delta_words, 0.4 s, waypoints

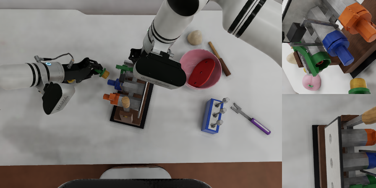R 18 575 241, -20 98 4, -96 -20 22, 2. L -122 661 265, 61 70 37, -57 71 -41, 17. Camera 782, 3 96 27, 100 -3 0

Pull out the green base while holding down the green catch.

R right 65 up 24 away 40 tipaway 1 cw 15 tipleft 4 open 13 L left 8 down 30 near 2 tipaway 32 cw 21 tipleft 25 close 17
